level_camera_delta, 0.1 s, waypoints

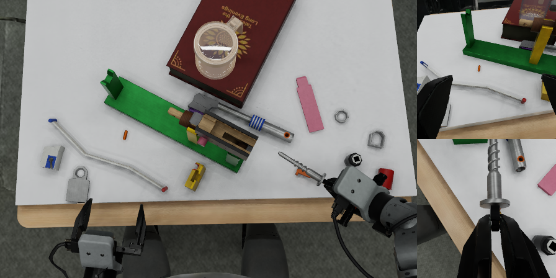R 222 856 74, -54 74 40, 54 -5 84, 8. L -156 796 30, 11 32 94, 99 1 -12, 82. Camera 952, 0 98 18, 100 0 0

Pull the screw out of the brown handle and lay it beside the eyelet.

R545524502493510496492
